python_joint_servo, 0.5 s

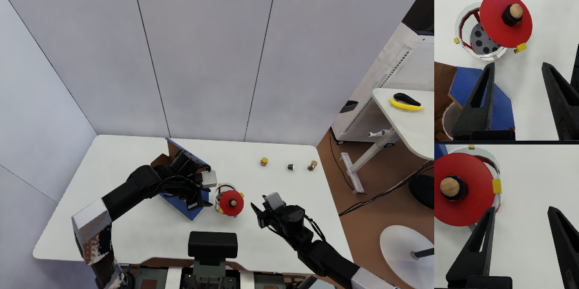R joints 38 70 -31 -15 -6 0, 253 -160 157, 78 46 -43, 53 -85 5, 51. L joints -46 104 -109 58 -18 27, 234 22 214, 14 -63 -76, -98 -20 -1, 47. Camera -45 -3 853, 62 1 -78, 5 -100 3
right.servo_j([0.664, 1.219, -0.537, -0.258, -0.106, -0.007])
right.gripper.move(0.051)
left.servo_j([-0.809, 1.814, -1.897, 1.005, -0.318, 0.464])
left.gripper.move(0.047)

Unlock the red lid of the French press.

right.servo_j([0.923, 1.224, -0.560, -0.216, -0.289, 0.037])
right.gripper.move(0.050)
left.servo_j([-0.809, 1.814, -1.894, 1.003, -0.321, 0.468])
left.gripper.move(0.048)
